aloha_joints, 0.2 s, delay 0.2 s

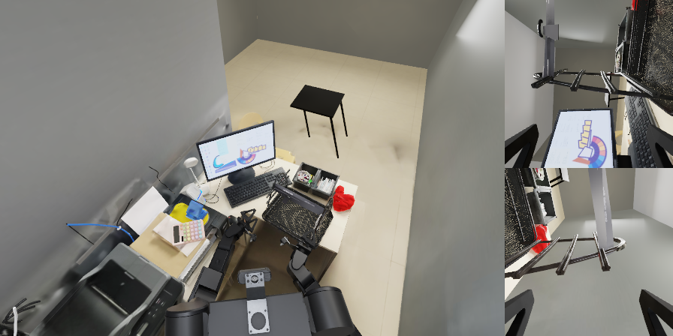R joints 7 21 21 -122 69 10 66, 364 -271 256, 82 -58 -1, -5 -10 99, 95. L joints 22 -3 -26 68 -73 4 32, 534 -26 185, 60 -79 6, 0 -8 -100, 99. Camera -113 0 1316, 66 -3 -75, -8 -100 -3
[0.393, -0.060, -0.446, 1.190, -1.280, 0.075, 0.554, 0.99, 0.131, 0.362, 0.365, -2.121, 1.212, 0.183, 1.159, 0.95]

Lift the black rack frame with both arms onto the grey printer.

[0.474, -0.044, -0.491, 1.109, -1.313, 0.059, 0.573, 0.99, 0.142, 0.386, 0.392, -2.094, 1.266, 0.213, 1.173, 0.95]
